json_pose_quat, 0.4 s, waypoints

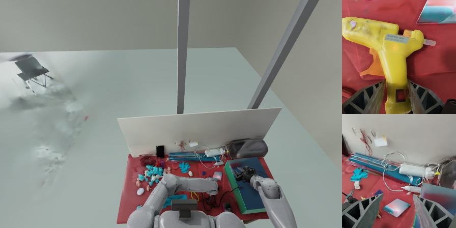R 345 -399 309, 72 31 -62, 38 -92 -2, 40. L 296 -249 20, 20 -12 -97, -12 -99 9, 29. Camera -81 41 1311, 70 2 -71, 0 -100 -2
{"right": {"position": [0.345, -0.399, 0.309], "rotation": [0.094, -0.883, -0.169, -0.428], "gripper": 0.040}, "left": {"position": [0.296, -0.249, 0.020], "rotation": [0.053, 0.992, -0.054, 0.103], "gripper": 0.029}}

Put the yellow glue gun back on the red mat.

{"right": {"rotation": [0.095, -0.883, -0.169, -0.427], "gripper": 0.041}, "left": {"position": [0.295, -0.250, 0.019], "rotation": [0.055, 0.992, -0.055, 0.102], "gripper": 0.051}}
